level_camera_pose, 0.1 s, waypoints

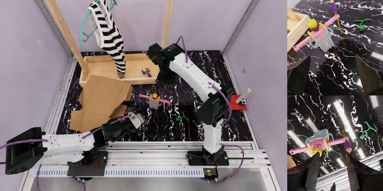R 101 655 442, 19 94 27, 88 -4 -48, 49. L -14 712 299, 79 16 60, 55 26 -79, 88. Camera 853, -1 86 51, 100 2 0
R525664360519594527588496452049 L497678325579516560555526421088

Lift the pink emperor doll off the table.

R516667356512596525592499460049 L497678325578516560555526421088
